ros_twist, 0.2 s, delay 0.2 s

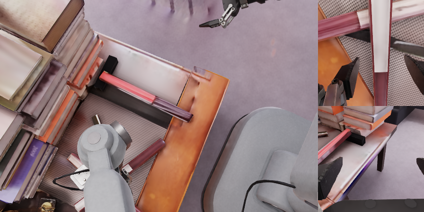R 416 -278 190, 76 52 -40, 57 -82 1, 100. L 395 245 83, -8 12 -99, 93 -34 -12, 59. Camera 289 194 965, 11 -20 -97, -88 -48 0

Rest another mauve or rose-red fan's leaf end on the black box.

right_twist: {linear: {x: 0.000, y: 0.000, z: 0.000}, angular: {x: 0.00, y: 0.00, z: 0.00}}
right_gripper: {position: 0.100}
left_twist: {linear: {x: -0.004, y: 0.002, z: -0.022}, angular: {x: 0.00, y: 0.00, z: 0.00}}
left_gripper: {position: 0.060}
